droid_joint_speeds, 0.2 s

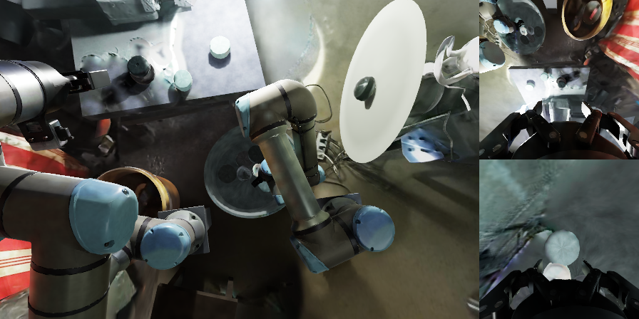R joints 106 -1 132 -217 -87 -17, 183 -58 83, -10 2 -99, -59 80 8, 87. L joints 73 -127 112 -104 -82 -14, 368 360 902, 49 3 -87, -5 100 0, 87. Camera 132 69 1369, 12 -1 -99, -8 -100 0

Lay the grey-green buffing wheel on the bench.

[0.00, -0.01, 0.00, 0.01, 0.00, 0.00, 0.00, 0.00, 0.00, 0.00, 0.00, 0.00, 0.00, 0.00]
